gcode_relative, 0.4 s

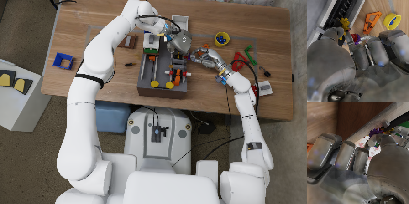R 549 -124 126, -5 95 -30, -92 7 38, 14, tips -57 -149 233, -55 -171 234, -29 -143 139, -8 -144 134, 11 -149 126. L 551 -50 143, 23 0 -97, 8 -100 2, 4, tips -57 160 215, -58 173 218, -33 153 124, -12 156 120, 8 161 112. Camera 107 43 1037, 20 2 -98, 8 -100 0

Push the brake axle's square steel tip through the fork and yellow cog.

T1 G91 G1 X-0.5 Y3.1 Z-1.2 A0.0 B0.0 C0.0 S0.0
T2 G91 G1 X0.0 Y0.0 Z0.0 A0.0 B0.0 C0.0 S0.0
